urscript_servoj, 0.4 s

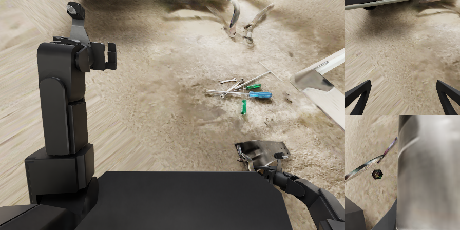R joints 8 24 -14 -43 -27 59 19, 347 -338 36, 51 56 -65, 21 -82 -54, 6. L joints 18 -10 1 112 4 -2 -73, 605 255 449, 83 6 -55, -1 -99 -13, 99. Torso joints 326. Base. Camera 220 27 755, 49 0 -87, 0 -100 0
servoj([0.1316, 0.4121, -0.2496, -0.7435, -0.4756, 1.0301, 0.3307]) # right
rq_move(239) # right
servoj([0.3079, -0.1763, 0.0160, 1.9626, 0.0764, -0.0435, -1.2814]) # left
rq_move(3) # left
set_torso([0.326])
set_base([0.000, 0.000, 0.0000])

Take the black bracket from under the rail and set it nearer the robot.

servoj([0.1229, 0.4184, -0.2493, -0.7460, -0.4756, 1.0340, 0.3317]) # right
rq_move(184) # right
